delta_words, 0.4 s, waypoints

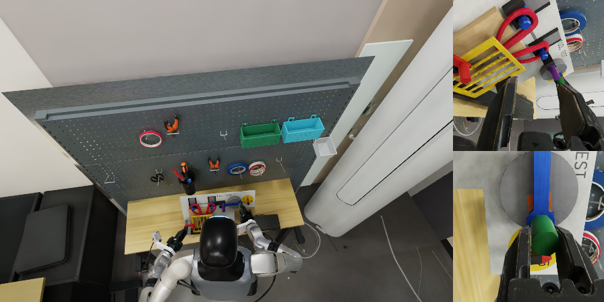R 77 1132 439, -32 34 89, -3 -94 35, 19. L -189 1113 324, 45 21 87, 50 -86 -5, 36. Camera 1328, 0 82 57, 100 0 0

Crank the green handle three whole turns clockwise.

R left 23 down 33 near 15 tipnear 1 cw 1 tipright 1 close 12 L right 0 open 1
